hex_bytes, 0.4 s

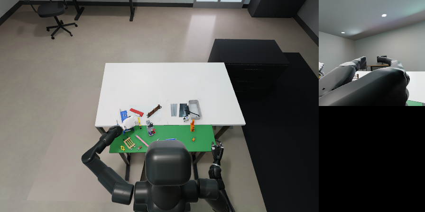R 400 1082 423, -44 -48 76, 85 7 53, 23, tips 2 91 166, 2 134 185, -10 96 122, -27 101 119, -48 106 117. L -233 1169 627, -21 74 64, 94 -2 34, 25, tips -4 102 164, -3 147 172, 7 110 114, 24 113 115, 42 111 114. Camera 1249, 1 83 56, 100 -1 0

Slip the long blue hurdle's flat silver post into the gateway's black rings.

7FF7FB8048077FF7FFB2C8008008008008008008008008008008008008008008007F8814886805816814C0C800800800800800800800800800800800800800800800
